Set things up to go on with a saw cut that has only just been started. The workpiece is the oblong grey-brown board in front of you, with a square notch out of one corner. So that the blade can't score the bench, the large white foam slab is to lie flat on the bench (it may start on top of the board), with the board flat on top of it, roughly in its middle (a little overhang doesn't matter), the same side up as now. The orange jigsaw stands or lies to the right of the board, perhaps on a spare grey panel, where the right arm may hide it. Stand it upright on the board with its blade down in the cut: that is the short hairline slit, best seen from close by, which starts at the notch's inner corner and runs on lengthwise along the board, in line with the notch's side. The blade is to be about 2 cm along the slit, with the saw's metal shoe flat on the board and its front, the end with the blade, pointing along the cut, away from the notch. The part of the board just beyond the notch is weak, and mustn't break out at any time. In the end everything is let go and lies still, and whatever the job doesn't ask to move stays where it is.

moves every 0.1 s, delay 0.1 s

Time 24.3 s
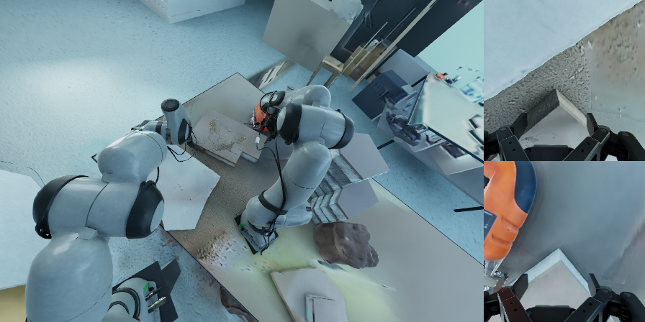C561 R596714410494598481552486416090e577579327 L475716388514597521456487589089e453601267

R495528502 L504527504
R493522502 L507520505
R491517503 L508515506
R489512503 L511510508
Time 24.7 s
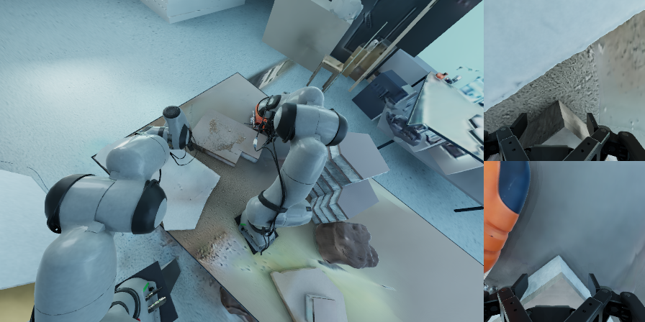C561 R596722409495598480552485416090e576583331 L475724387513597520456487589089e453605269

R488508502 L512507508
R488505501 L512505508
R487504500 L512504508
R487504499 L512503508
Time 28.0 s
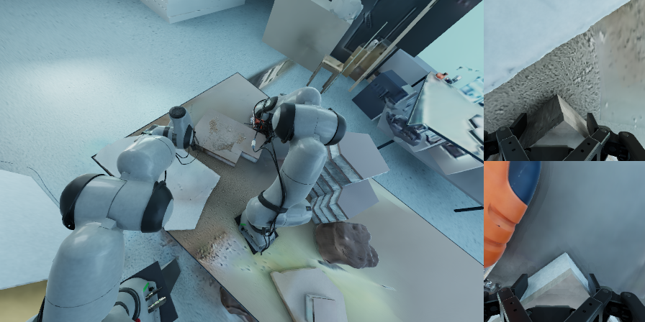C561 R593724411496599484554488416090e575582331 L477726389511597520456487589089e456608271

R449449487497503502500 L552447508502501496500
R450455484496503503500 L552449508503502496500
R451453482495504503500 L553442506504502495500
R451465480495504504500 L553450502503502495500
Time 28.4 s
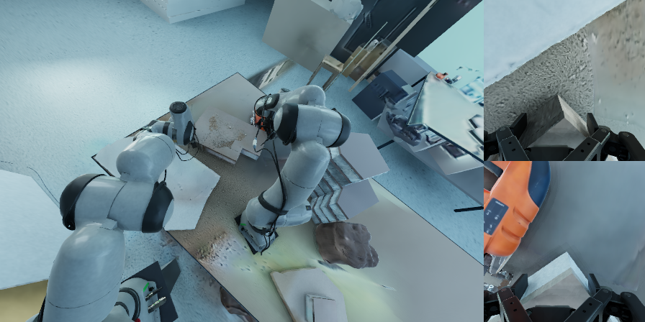C561 R592715412498599486554489417090e574579327 L477721391510598519454487588089e457608270

R448463478495504504500 L550445498503502495500
R444459475495504504500 L546440495503502495500
R445465476494504503500 L546446495503502495500
R435468468494504503500 L536450487503503495500
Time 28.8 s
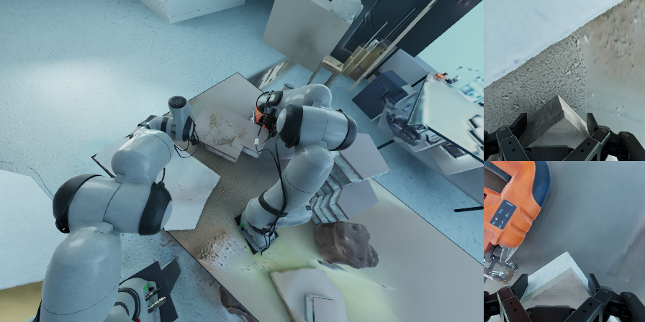C561 R591708412498599486554490417090e574576322 L476714391510598519455487588089e456605269

R437477469494504503500 L539458487503503495500
R429480461495505504500 L531461481503503494500
R435483465495505504500 L536463484504504494500
R430481461495505504500 L532461482504504494500
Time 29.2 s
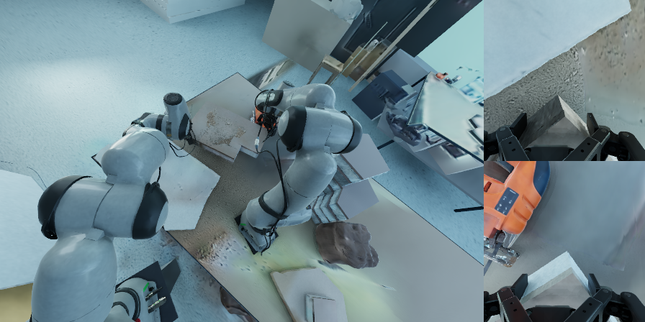C561 R586704408498599485554489417090e574573318 L471711388508598518455488588089e455600266

R437482468496505503500 L539462487505504493500
R431483463496505503500 L533463483505504493500
R437484469497505503500 L539465487506504493500
R431486464497505503500 L533467483506504493500
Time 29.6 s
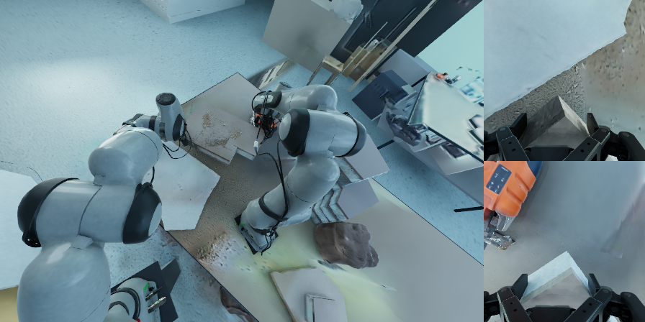C561 R581703403497599484553488416090e573570314 L465709384508598517455488589089e452596264

R438487470497505503500 L540467487506504492500
R432487465497505503500 L534467483505505492500
R438487470497504503500 L540467487505505492500
R432486465498504502500 L534467483506505492500
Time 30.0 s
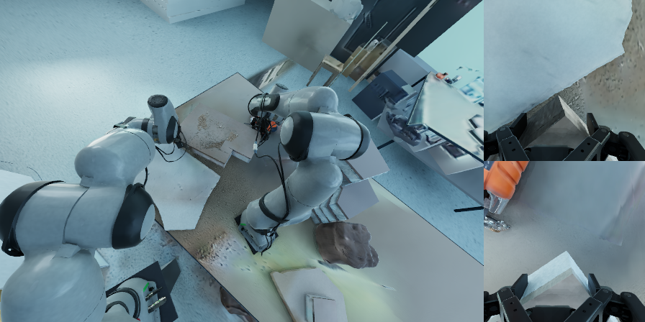C561 R574703397496599483552488415090e572568310 L459709380507598517456488589089e450592261

R427486462498505502500 L529467479506505492500
R433486466498504502500 L535467483506505492500
R430485463498504502500 L532467480505505492500
R439485470499504503500 L542467485506505491500
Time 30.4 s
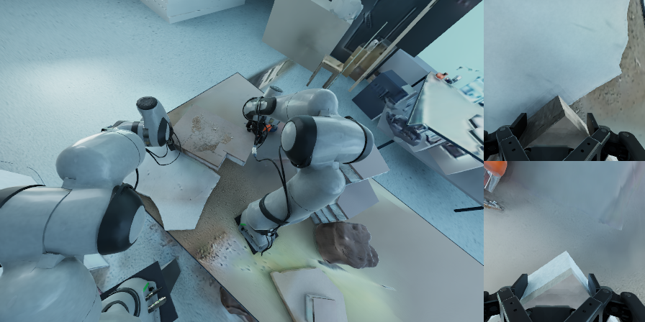C561 R567703391496598483551487415090e571567305 L451709375507598517457488589089e446589259

R435485467499504503500 L538468483506505491500
R430485463499504503500 L533468479506505491500
R434486468499504503500 L537468483505504492500
R430485465499504503500 L533468480505504492500
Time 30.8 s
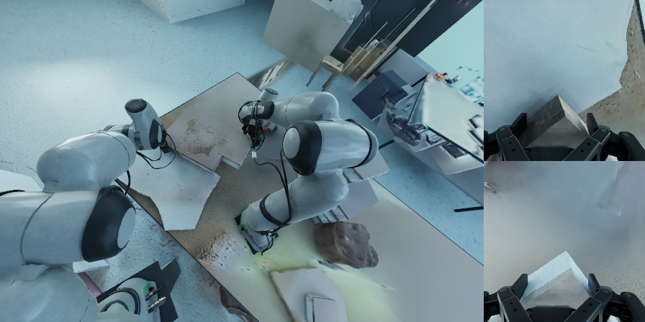C561 R560703385496598483550487414090e571565301 L444709370508598517458488590089e444586256

R438485472499504503500 L541467486505504492500
R434485469499504503500 L537468483505504492500
R429485465499504503500 L532468480505504492500
R434486470499504503500 L537469484506504493500
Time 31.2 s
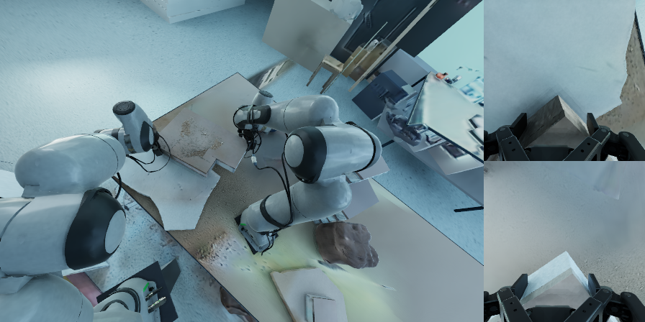C561 R553703379497598482549486414090e570564297 L437709365509598516459489591089e441583253

R429486467499505504500 L532469481506504493500
R437485473499505504500 L541468486506504493500
R433485469499505504500 L536469483505504493500
R428484465500505504500 L531469480505504493500
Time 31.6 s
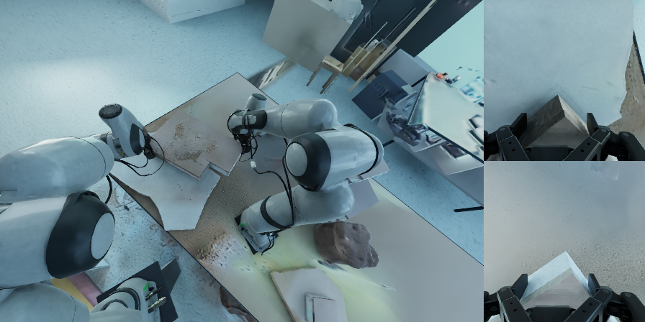C561 R546703373497598482548486414090e570563293 L430709360509598517460488591089e438580250

R433484471500504504500 L537470484505504493500
R430484468500504504500 L533470481505504493500
R438483475500504504500 L542470486504503493500
R434483471500504504500 L538470483504504493500
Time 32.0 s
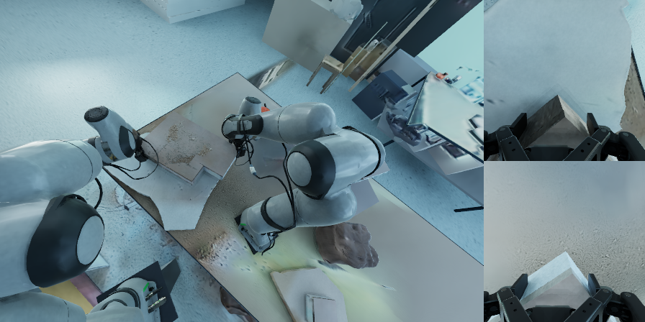C561 R538704366497598482547486413090e569562290 L422708355510598517462488592089e436578247

R429483468500505504500 L532471480504504493500
R434483473500504504500 L538471484504503493500
R429483470500504504500 L533472480504503493500
R437482477500504504500 L541472485504503493500
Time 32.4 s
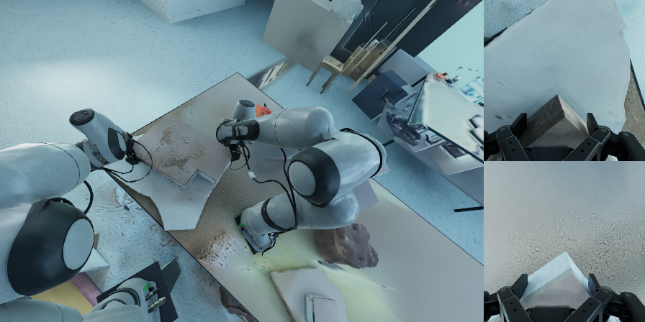C561 R531704360496598482546485412090e569562287 L415708350510598517463488592089e434577245

R433482473501504504500 L537472482504503493500
R428482469501505504500 L532473479504503493500
R433481474501504504500 L537473483504503493500
R429480472501504504500 L533474479503503493500
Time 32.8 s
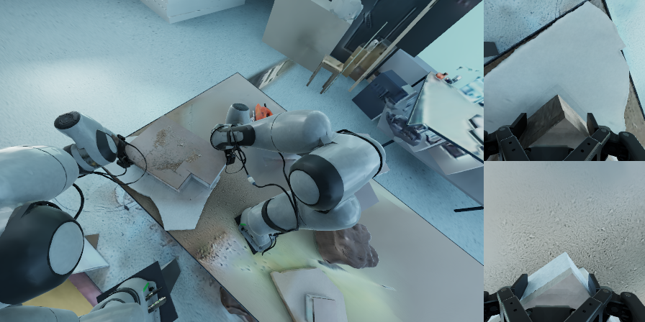C561 R525705353497598481545485412090e568562285 L408707345511598518465487593089e432575242

R436479479501504505500 L541474484503502493500
R431480476501504505500 L537475481503502493500
R426480472501504505500 L531476477503502493500
R431480478501504505500 L537476481502502493500
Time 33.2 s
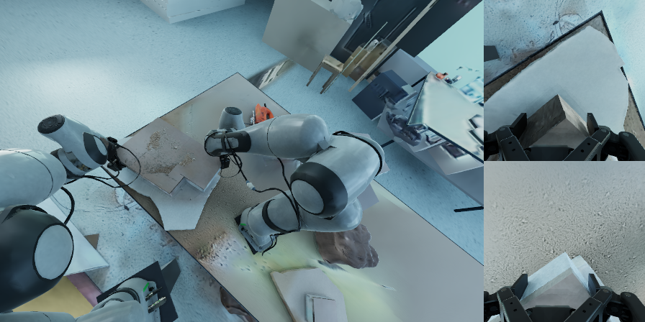C561 R518705347497598481544484411090e567562283 L401707341511598518465487593089e430574240

R428479476501504505500 L534477478502502493500
R426480475501503506500 L532478476502502493500
R433479482502503506500 L539479480502502493500
R429480480502502506500 L535481476501502493500
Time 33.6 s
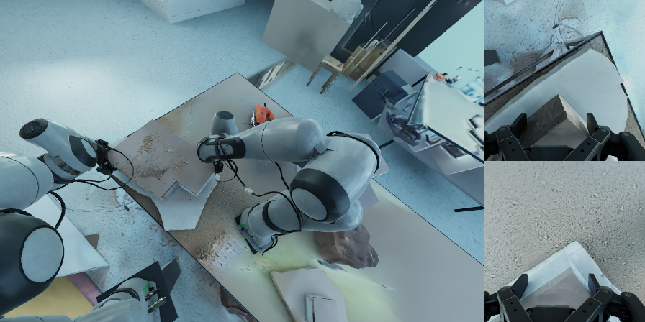C561 R511706340498598481542484411090e566562282 L394707336511598519466486593089e428573238

R439484487502502506500 L539486482501502493500
R447488492501502506500 L542490486501502493500
R456493498501502506500 L543495490501502492500
R462497503501502506500 L541499493501501493500
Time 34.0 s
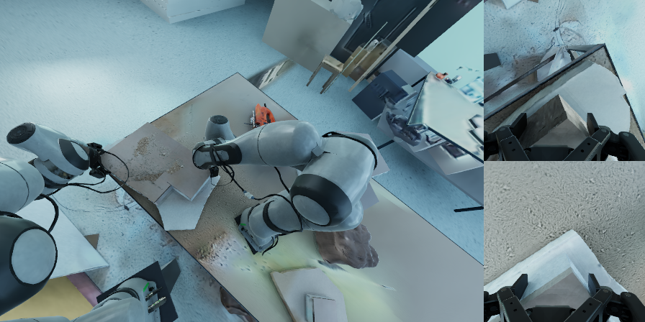C561 R507707335498598481542484411090e565562281 L390708332511598519467486593089e427573237

R467500506502502507500 L536503494501501493500
R471503508502501507500 L530506495501501494500
R477504510502501506500 L522509494501501494500
R483504511502500505500 L514509494501501495500
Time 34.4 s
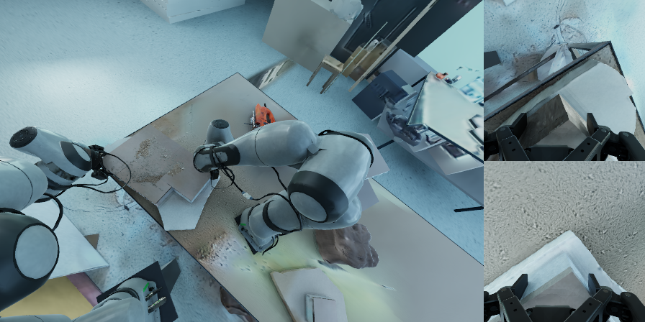C561 R508711334497598481541484410090e564562283 L391711332513597519466486593089e426574238

R490501513502500505500 L504506494501501496500
R497500513501499505500 L495504494501502496500
R503493513501498504500 L490495494501502497500
R509487513501498503500 L485489494
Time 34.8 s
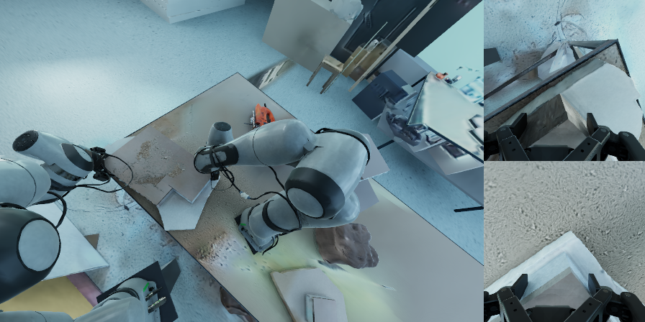C561 R508713334494598481540485409090e564562284 L391714331515597520466486593089e425575240

R509467512 L485469493
R508447510 L488453491
R506450507 L491457488
R506459508 L493466485
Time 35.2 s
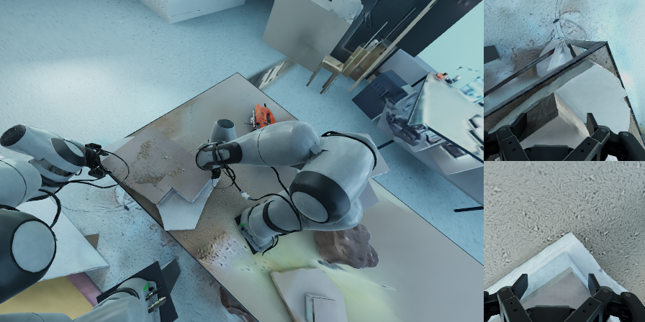C561 R509708335492598481540485409090e566562281 L388708334518596521466486593089e425574238

R507474508 L495480482
R508487507 L495492480497501501500
R510494507 L495498479496500501500
R510495507 L495500480497500501500
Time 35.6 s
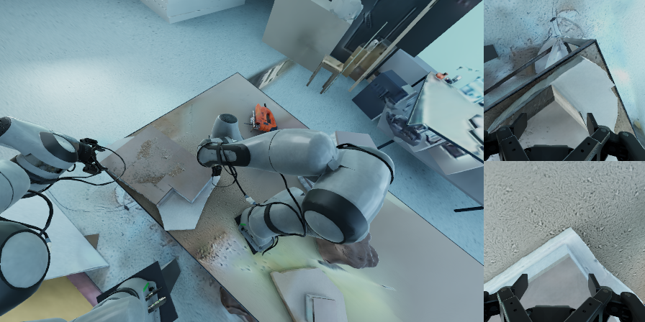C561 R508701336491598482541488410090e571561274 L388701334518596522467485593089e426572235

R508495507 L497498485
R504494505 L499497490
R500494504 L501496496
R497494503 L502498500
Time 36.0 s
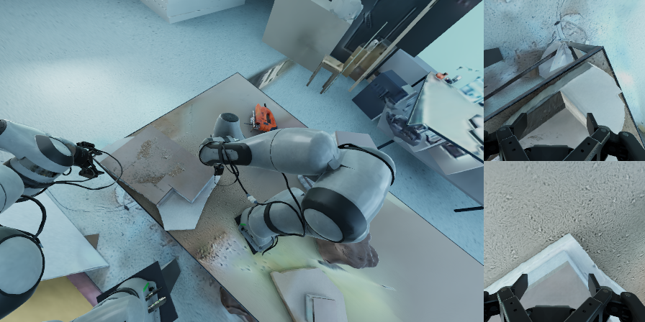C561 R511701337492598482541487410090e571561274 L387702330517596520467487593089e426571233

R497496502 L501499502
R498498501 L501501502
L501502502
L501502502
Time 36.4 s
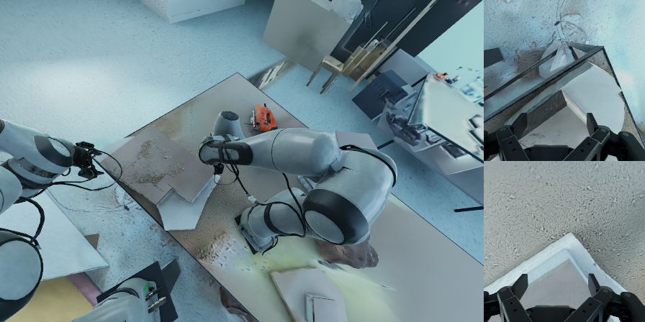C561 R510700337492598482541487410090e572561273 L387701329517596520467487593089e426570232

L500502502
L500502502
L499502502
L499502502
L499502502
R508492508 L506495497500499498500
R516483517 L512488492501499496500
R523474525 L519482487502499493500
R519476522 L517481487502499494500
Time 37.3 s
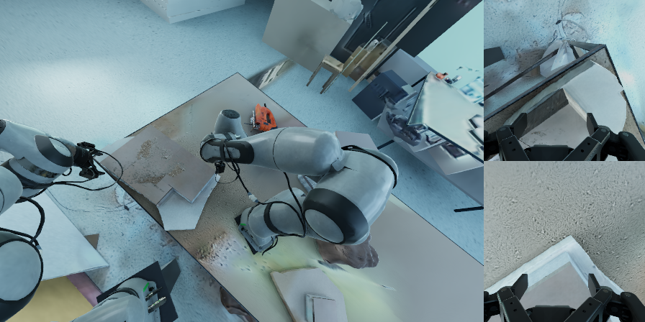C561 R513698340493598482542486410090e572561273 L388701329519596519467488594089e427570231

R521478525502498501500 L520476485503499493500
R523482526503495500500 L523473484504498492500
R527484530504493500500 L526471482505498490500
R521488523502494500500 L522476486505498492500
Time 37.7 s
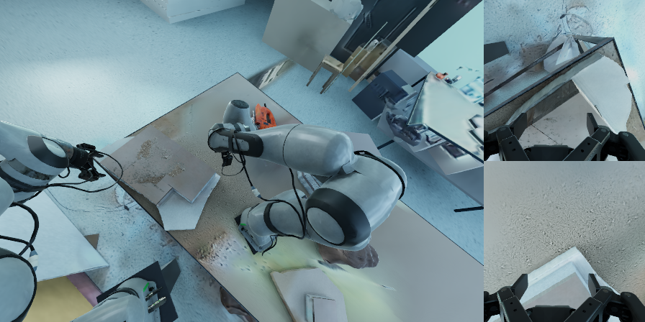C561 R520692348493598483544488411090e574561271 L393696325523595519466490593089e429568227

R522492525503493500495 L522476485505499492500
R524494528503491500495 L523475485506500492500
R527495532504488500500 L526473484506500491500
R521497526503491500500 L521477487506500492500
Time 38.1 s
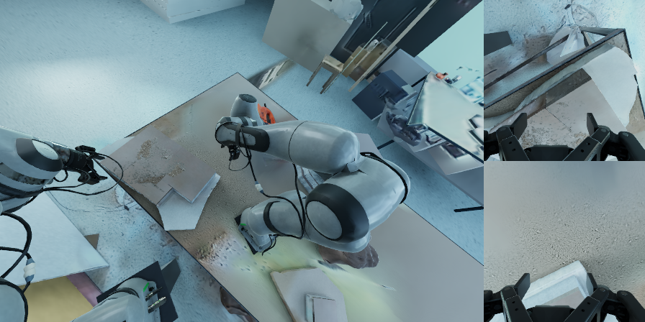C561 R528689356495599486552491415085e575561271 L398690320529594520463492593089e431565220

R522498528503491500500 L521475487507500492500
R523500531503490500500 L522474486507500491500
R526500536504488500500 L525473484507500491500
R520502530503491500500 L520477488507501493500
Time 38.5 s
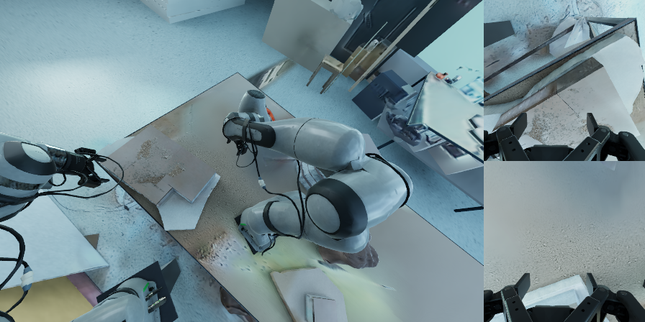C561 R537687363496599490561494421085e576561272 L403685316535591521462493592089e434563214

R520503533503490499495 L520475487507501492500
R521504536504489499495 L522474487507500491500
R525503541504488499495 L523472485508500490500
R519504534503491500500 L518476489508500493500
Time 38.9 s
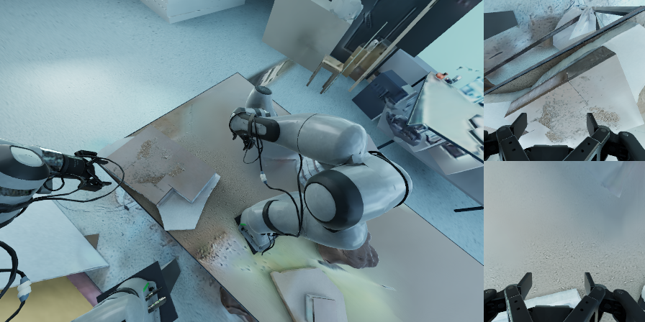C561 R545685371498600493569497428080e576561274 L409680312541589522461495592089e437562208

R521504535504491500500 L519474488508500493500
R522504538505489500500 L522473487508500492500
R526504541505488499500 L525470486508500490500
R520504534504491499500 L520475489508499492500
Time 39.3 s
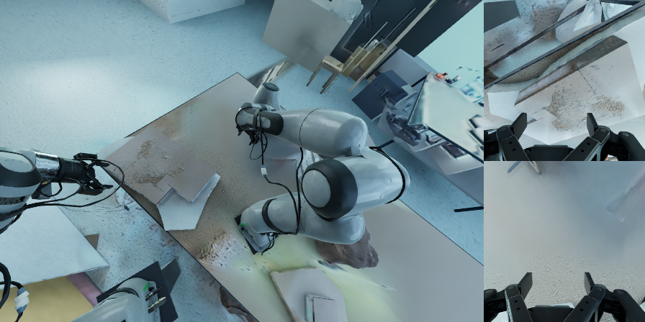C561 R553684379498600496576499435080e576561278 L414675307546586523460496592089e439561202

R521504536504490499495 L520474489508499492500
R522504538505489499495 L522473488508499491500
R526503542505487499495 L524470487508499490500
R520504535504491499500 L520474491508498492500
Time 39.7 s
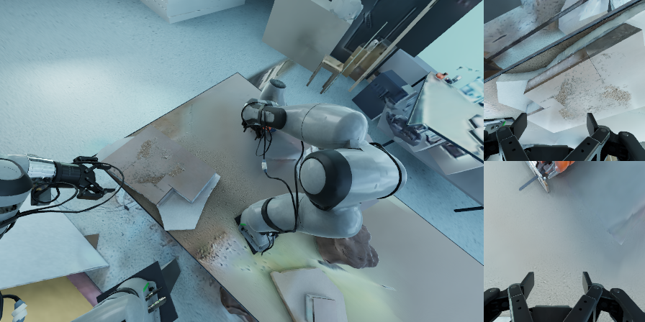C561 R561683388499600500583501444075e576561282 L419670303551582525460497592089e442561195

R522504536504491499500 L520473491508498492500
R523504539505489499500 L522471490508498491500
R526504543505487499500 L525469488508498490500
R521505536504491499500 L520473491507497491500
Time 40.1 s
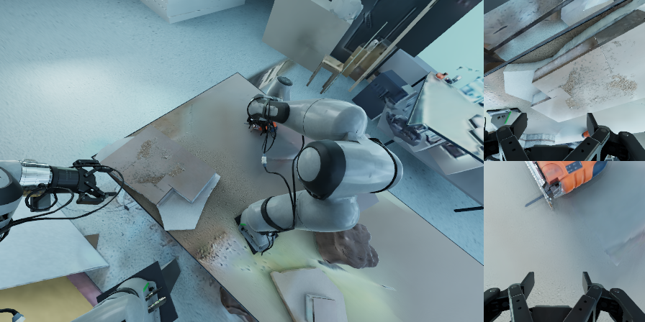C561 R569682396499600504589503454075e576562287 L424665299556579526460498592089e445562189

R521505537504491500495 L521472491507497491500
R521505539505490500495 L523470490507497491500
R524504543505488500495 L526468489507497490500
R517504536504491501500 L521472492507496491500
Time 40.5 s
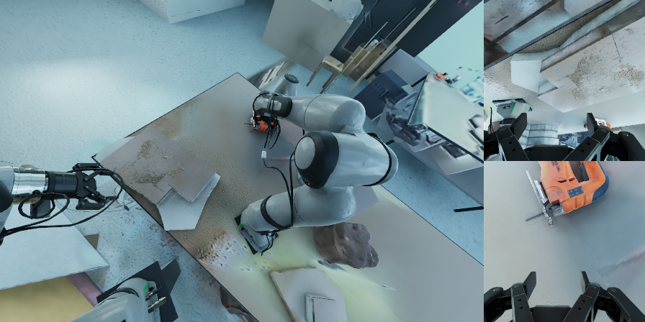C561 R578681405500600508593502464070e575563292 L429660294560575528460499592089e447563182

R517505538504491502500 L522471491507496491500
R518505541505490502500 L523470490507496490500e519511469
R522504545506489502500 L526467489507497489500e520512468
R517505538505492501500 L520471492507497491500
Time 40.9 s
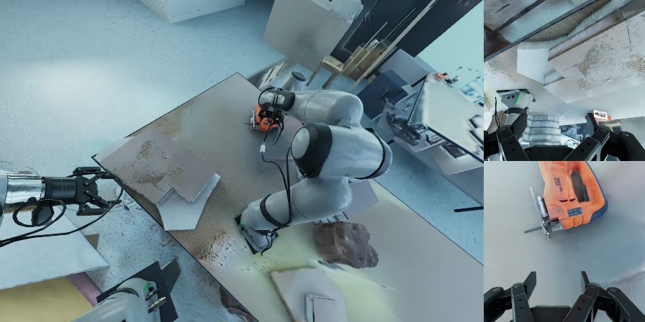C561 R585680413499599511597503475070e575564298 L434654290565570529459500591089e450564175

R519506539505491501494 L521471492507496492500
R519506541505490501494 L523470491508496491500
R522505545505489501494 L526467489508496490500
R518506538504492501500 L521471492507497491500
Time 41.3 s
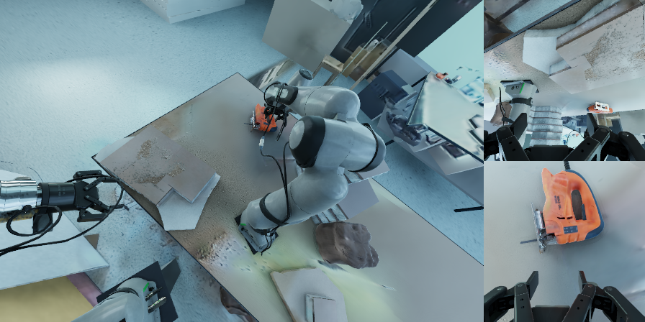C561 R593679422498599515599504486064e576566304 L439649286569566531458502591089e454567170

R519508540504492501500 L514476497507497494500
R520510541504491502500 L508482501507497495500
R523510544505490502500 L506485504506497495500
R517510537504492502500 L505486505506497495500
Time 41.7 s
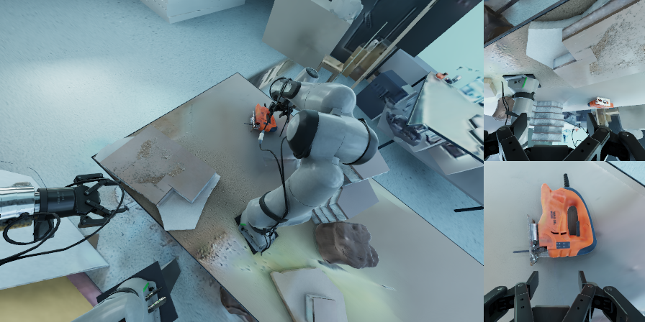C561 R601679430497598519600504496064e577569311 L442646283570563532458502591089e457569165

R517514538502496502500 L504486506506497496500
R516517539 L503488504505498497500
R516519541 L502492502504499498500
R511518536 L502496500
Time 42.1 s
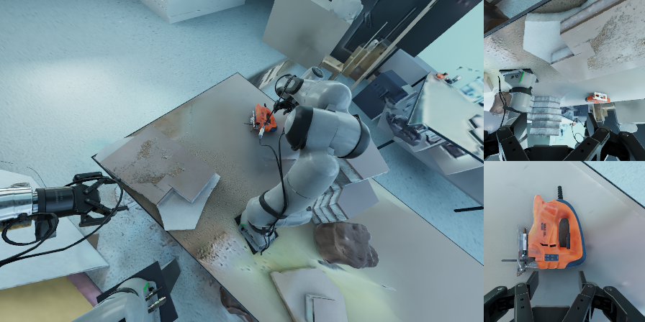C561 R610680438497598520600503501064e578573318 L443643285572560536455500589089e457570164

R509519533
R506518530
R504516527501500503500
R503515525501500503500
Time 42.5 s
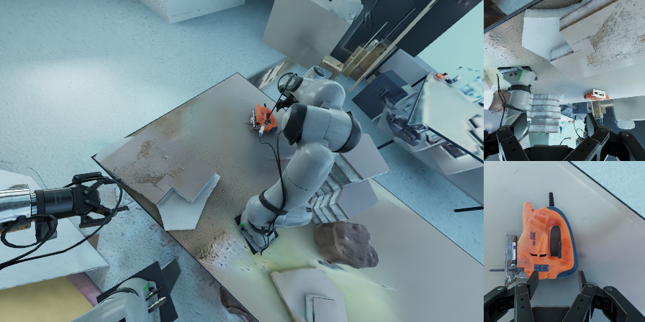C561 R616683445497598520600502501064e580578325 L444643284572558537455499589089e458571162

R501514522501500503500
R499513520501500503500
R498513518501500504500
R497512517501500504500
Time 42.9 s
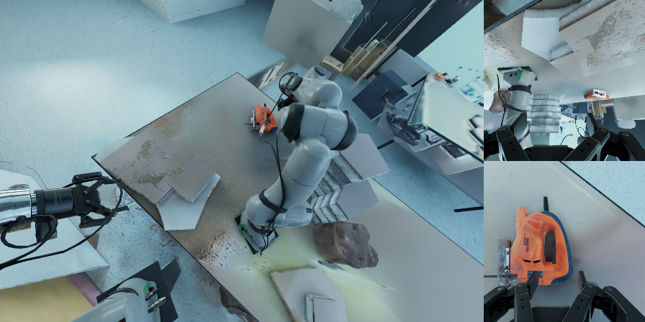C561 R619684449498598520600502501064e581581329 L444643284572558537455499589089e458571162

R497513517501500504500
R497513517501500503500
R495512515501500503500
R492511513501500504500 Le503498506
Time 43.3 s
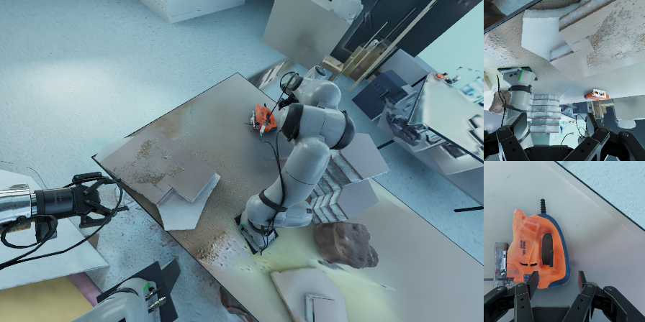C561 R621685451498598520600502501064e582583331 L444643284572558537455499589089e458571162

R491511511501500504500 Le503498506
R491510509501500504500
R491510509501500504500 L500501501
R491510508501500504500 L500501502
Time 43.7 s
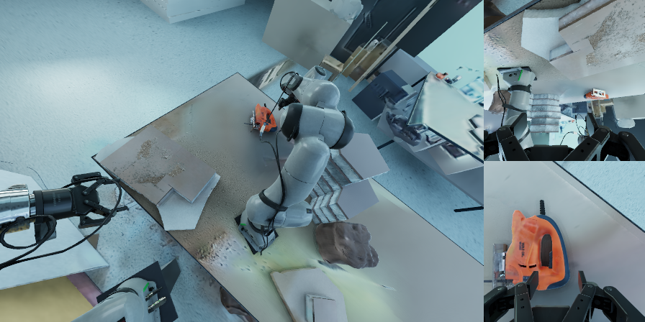C561 R621686452497598520600502501064e582584332 L444642284572558538455498589089e459571163

R493509508
R496507506
R498503504
L499498501
